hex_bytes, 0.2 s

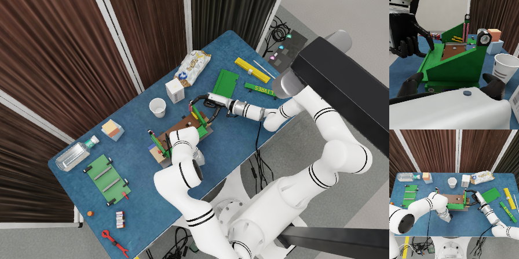R 27 1075 456, -76 22 -61, -63 -1 78, 97, tips -7 44 130, -8 157 136, -15 88 81, -33 87 76, -52 92 73. L -43 1108 305, -34 57 74, 30 82 -49, 19, tips -7 77 136, -5 120 143, 6 89 89, 23 90 84, 42 97 82. Camera 1201, 0 94 33, 100 0 0

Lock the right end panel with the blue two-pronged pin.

7BD7C36F58237637C91C28008008008008008008008008008008008008008008007A58196DE7F6811848C14800800800800800800800800800800800800800800800
